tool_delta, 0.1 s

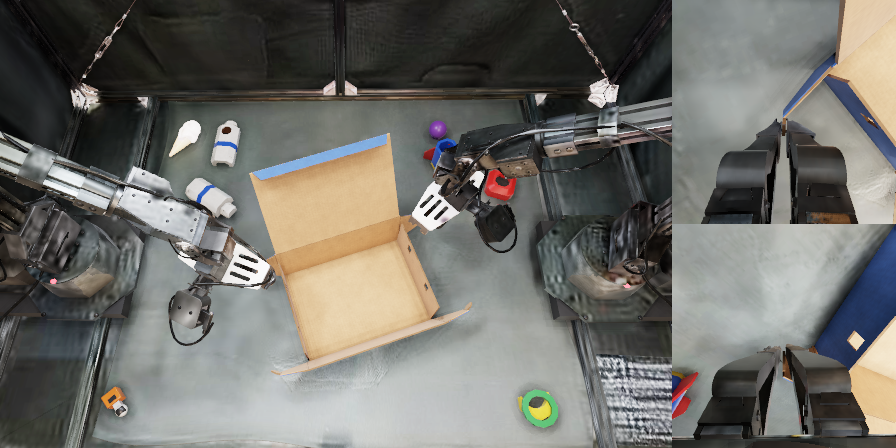R 158 763 372, -8 100 -2, -71 -7 -70, 2. L -171 764 265, 12 99 2, 92 -10 -39, 2. Camera 828, -2 90 43, 100 2 0

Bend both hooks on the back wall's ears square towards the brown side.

R505506501504498515498 L496508502505502481498
